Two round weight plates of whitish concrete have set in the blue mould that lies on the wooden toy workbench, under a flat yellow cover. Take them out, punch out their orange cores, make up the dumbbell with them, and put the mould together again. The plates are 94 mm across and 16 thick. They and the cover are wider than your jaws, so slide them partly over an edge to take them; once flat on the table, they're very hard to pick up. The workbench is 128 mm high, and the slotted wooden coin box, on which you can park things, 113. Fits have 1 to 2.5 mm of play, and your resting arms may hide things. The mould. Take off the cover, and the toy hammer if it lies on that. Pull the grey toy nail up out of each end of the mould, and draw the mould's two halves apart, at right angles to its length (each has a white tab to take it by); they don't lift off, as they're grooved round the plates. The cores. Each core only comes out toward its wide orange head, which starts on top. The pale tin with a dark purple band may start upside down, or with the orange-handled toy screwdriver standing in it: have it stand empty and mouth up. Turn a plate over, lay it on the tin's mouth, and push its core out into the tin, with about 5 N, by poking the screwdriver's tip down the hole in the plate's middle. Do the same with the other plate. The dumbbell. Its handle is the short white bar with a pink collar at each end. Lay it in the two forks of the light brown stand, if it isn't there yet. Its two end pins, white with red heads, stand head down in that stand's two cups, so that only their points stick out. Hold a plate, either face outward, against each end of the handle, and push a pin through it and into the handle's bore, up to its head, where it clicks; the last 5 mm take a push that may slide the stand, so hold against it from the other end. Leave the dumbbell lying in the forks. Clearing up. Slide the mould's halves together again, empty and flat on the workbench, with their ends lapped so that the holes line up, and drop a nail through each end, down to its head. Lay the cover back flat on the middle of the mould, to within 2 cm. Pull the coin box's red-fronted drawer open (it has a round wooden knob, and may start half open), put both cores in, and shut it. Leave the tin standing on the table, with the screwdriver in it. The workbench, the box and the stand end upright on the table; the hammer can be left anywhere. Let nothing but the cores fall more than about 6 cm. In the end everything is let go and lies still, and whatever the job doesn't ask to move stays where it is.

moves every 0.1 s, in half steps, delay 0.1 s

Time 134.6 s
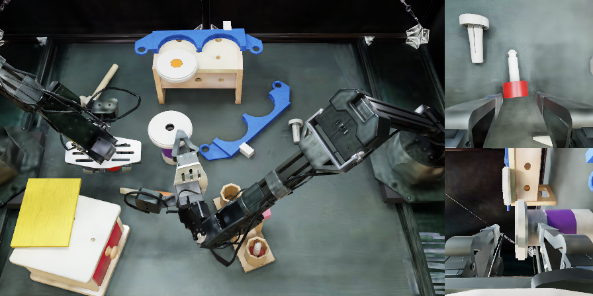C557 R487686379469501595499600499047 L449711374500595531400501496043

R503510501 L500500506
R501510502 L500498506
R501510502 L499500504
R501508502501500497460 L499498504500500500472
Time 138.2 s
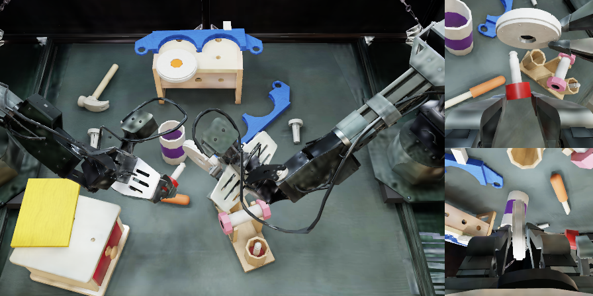C557 R506678358449567554439516422016 L485683347559577523427540555030

R505486490487500511490 L529484498500506494490
R504486486487500511490 L528484496499506492490
R500486489491500510490 L524486496500506494490
R499488492494498506490 L520488495500504494490
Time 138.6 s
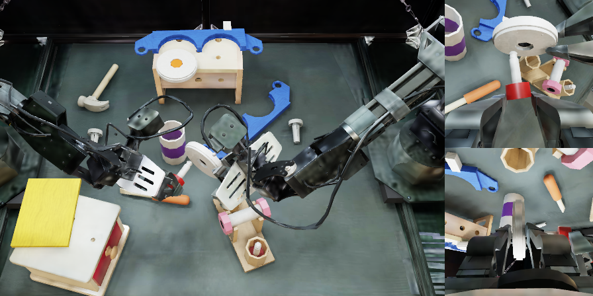C557 R507678357446568550438508422016 L488682347562576521429541557030

R498486494 L515490495
R497486497 L513490493
R497486497 L512492492
R495486498 L513490493
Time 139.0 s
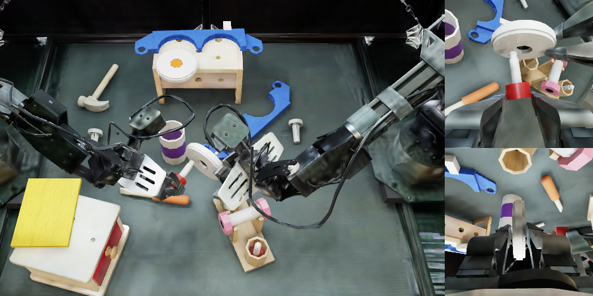C557 R507678356446568549438507422016 L489682347562575521430542558030

R495488498 L509492495
R497492497 L504494494
R497496499 L503498497
R497496499
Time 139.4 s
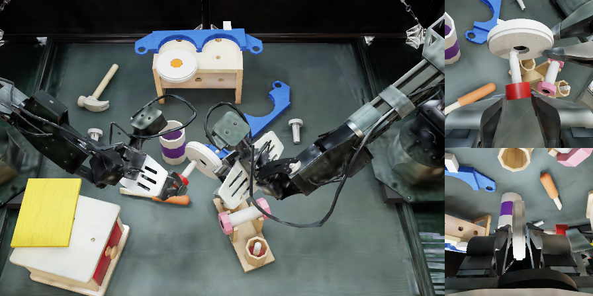C557 R507677356445568548439506421016 L490681347563575521430543558030

R497496499
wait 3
R498500501506498498490 L501502497497504492490
R500500500509496495490 L503506497496508482490
R500502500510496492490 L501510497496512478490
R498504501512494492490 L499508498496514476490
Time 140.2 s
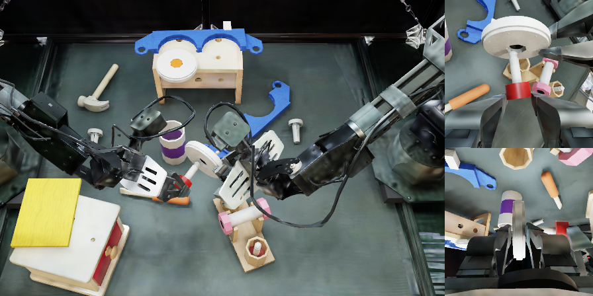C557 R507675356445567549440509420016 L492681346570569517436551558030

R498508501511494490490 L497506499498516475490
R500512500513494489490 L498508501498516475490
R500510500508498493490 L495506504501512485490
R500510500505500496490 L493504509504508494490
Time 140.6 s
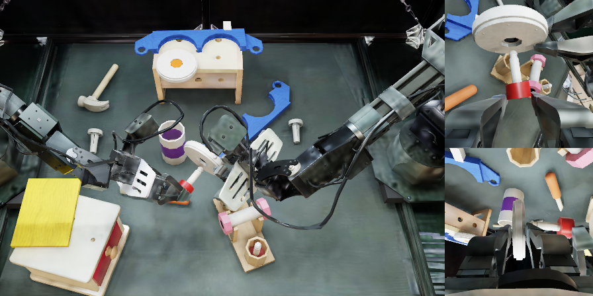C557 R507675357446566552443516419016 L493682344581559508449562559030

R499510498 L493502509
R497510499 L493502511
R497512499 L493502509
R497506499 L493502511
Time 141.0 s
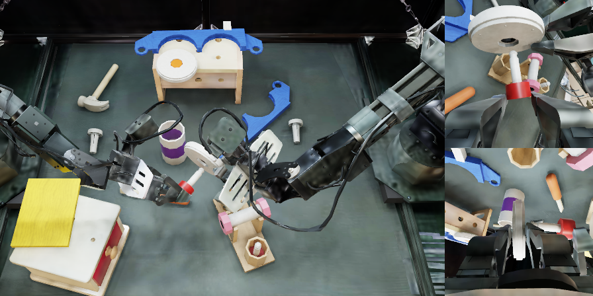C557 R507676356446566552443517419016 L492682344581558507450561561030

R501504502 L494500508
L496502506
hold
hold
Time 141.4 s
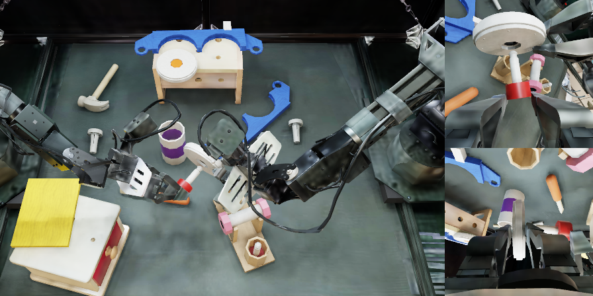C557 R507676356446566552443518419016 L492682345581558508450561561030

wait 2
L500498500504498499490
L499496498505498496490
L498496494507500495490
L497496492507500495490
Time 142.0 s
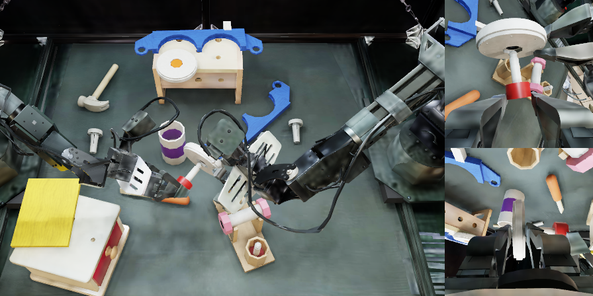C557 R507676356446566552443518419016 L492682346582556511450561562030

L497500492
L498502494
L501504497
L505504502
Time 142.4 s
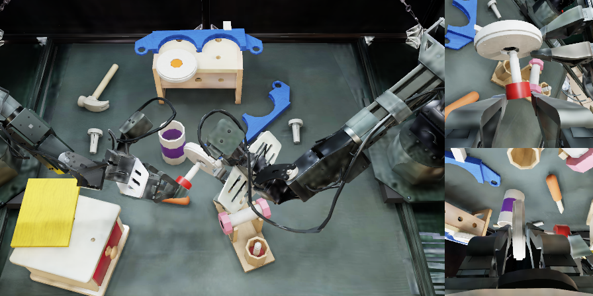C557 R507676356446566552443518419016 L492681346583555512451560563030

L506504504
L508504510
L510502511
L510500511
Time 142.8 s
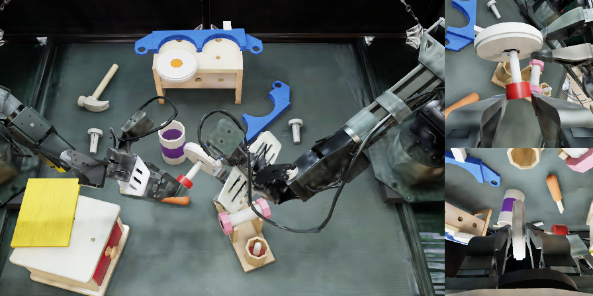C557 R507676356446566552443518419016 L492681347583555512451560563030

L512500511
L512500511
L514498510
L515496514
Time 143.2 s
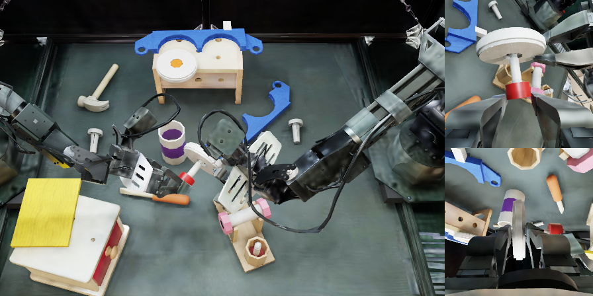C557 R507676357446566553443518420016 L493681348582556511451560563030

L518496515
L518494515
L519494517
L522492520
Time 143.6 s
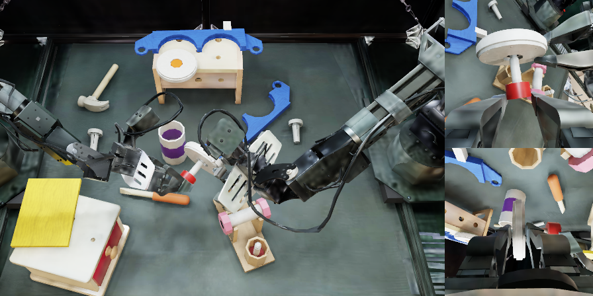C557 R507676357447566553443518420016 L494682349582556510451560563030

L522492520
L521492518
L521492518
L520492516
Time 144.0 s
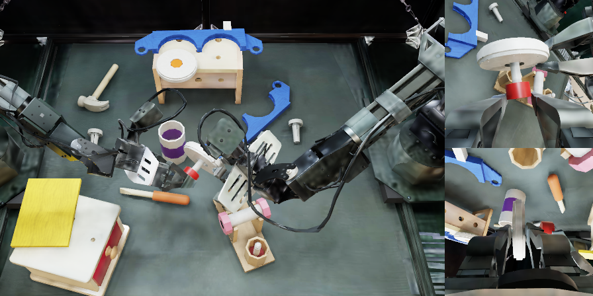C557 R507676357447566553443518420016 L495681352582556511451560563030

L520492516
L520492516
L520490516
L519494517
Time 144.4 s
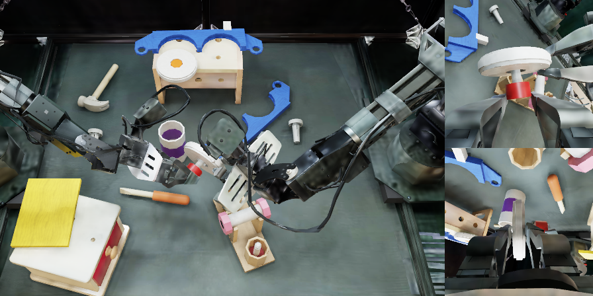C557 R507676357447566553443518420016 L496681353582556511451560563030

L519492519
L519492517
L517492513
L514492510
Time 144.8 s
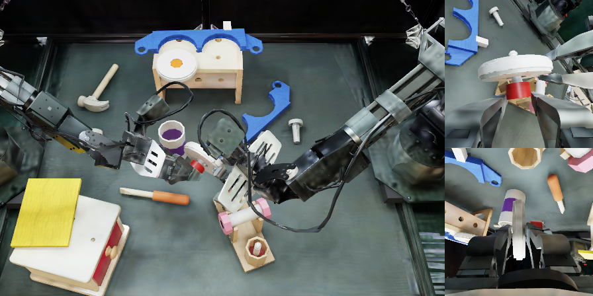C557 R507676357447566553443518420016 L497681355582556511451560563030

L514494510
L513494508
L511494507
L500500500500500500490
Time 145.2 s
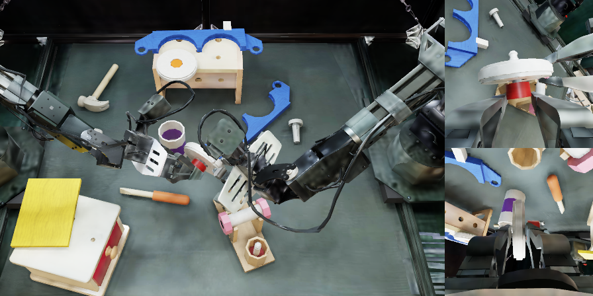C557 R507676357447566553443518420016 L498681355582556511451560563030

L500500500
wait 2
R499500498500500500514
R498500501500500500513
R498500501500500500510
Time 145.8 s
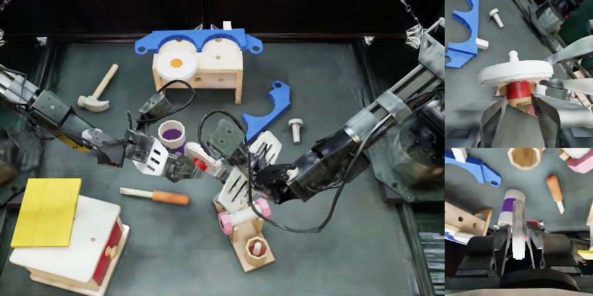C557 R507676356446566552444518419026 L498681356582556512450560563030

R498500505 L499500496
R498500505 L500500494
R498500505 L501500496
R515482488 L494506470507512508490
R531462472498498501500 L488514447514522516490
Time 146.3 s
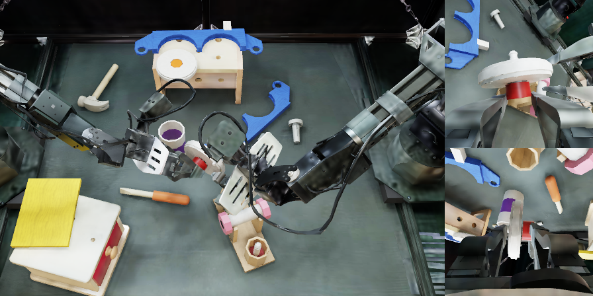C557 R508676356447566553444519420027 L498681356581557512450557565030

R554470466494488502489 L484518431515528520490
R569488467488476502489 L483520428514526521490
R557504482490480501493 L490512446507518514490
R555522493490480501500 L492510454507514514490
